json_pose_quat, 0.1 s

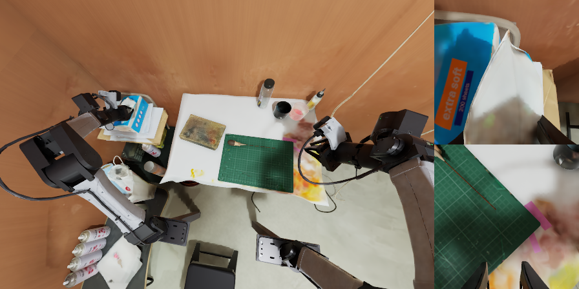R 335 -256 160, 38 42 -82, 72 -69 -1, 25. L 489 538 32, 72 1 -69, 8 -99 7, 33. Camera 133 -13 643, 34 12 -93, 15 -99 -7
{"right": {"position": [0.335, -0.256, 0.160], "rotation": [0.124, -0.878, -0.374, -0.271], "gripper": 0.025}, "left": {"position": [0.489, 0.538, 0.032], "rotation": [0.014, 0.918, 0.050, 0.393], "gripper": 0.033}}

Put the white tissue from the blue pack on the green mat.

{"left": {"position": [0.473, 0.466, 0.056], "rotation": [-0.024, 0.914, 0.085, 0.395], "gripper": 0.000}}
